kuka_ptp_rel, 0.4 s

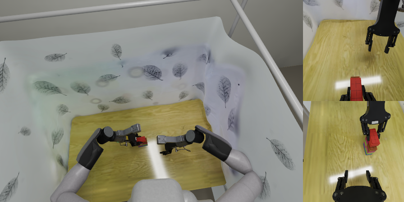R joints 47 57 -62 -116 31 42 47, 340 -45 133, 4 61 -79, 100 -7 1, 49. L joints -37 50 48 -100 -17 33 -61, 409 87 109, 7 -64 -77, -99 -11 0, 31. Camera 61 16 1225, 48 -2 -88, -9 -100 -2

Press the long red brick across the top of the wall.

R: GRIP(50.4)
L: PTP_REL {A1 -1.47, A2 -0.27, A3 2.52, A4 0.54, A5 -1.28, A6 -0.13, A7 1.78}
L: GRIP(0.0)
